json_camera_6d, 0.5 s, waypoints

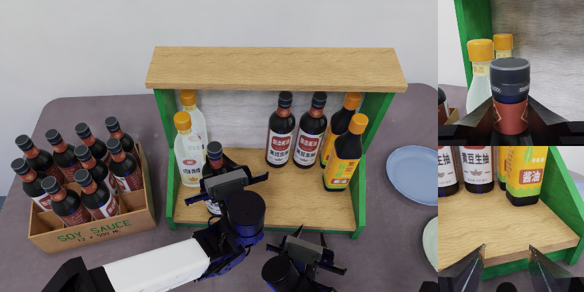R 215 201 807, 37 -57 73, 93 26 -26, 40. L -8 27 725, -32 -73 60, 95 -27 17, 28. Camera 871, -5 -60 -80
{"right": {"position": [0.215, 0.201, 0.807], "rotation": [0.037, -0.778, -0.627, 0.930, 0.256, -0.263], "gripper": 0.040}, "left": {"position": [-0.008, 0.027, 0.725], "rotation": [-0.042, -0.622, -0.782, 0.947, -0.275, 0.168], "gripper": 0.028}}

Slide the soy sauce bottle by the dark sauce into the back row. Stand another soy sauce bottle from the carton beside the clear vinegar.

{"right": {"position": [0.215, 0.201, 0.807], "rotation": [0.037, -0.778, -0.627, 0.930, 0.256, -0.263], "gripper": 0.040}, "left": {"position": [-0.008, 0.029, 0.727], "rotation": [-0.050, -0.614, -0.788, 0.946, -0.282, 0.160], "gripper": 0.047}}
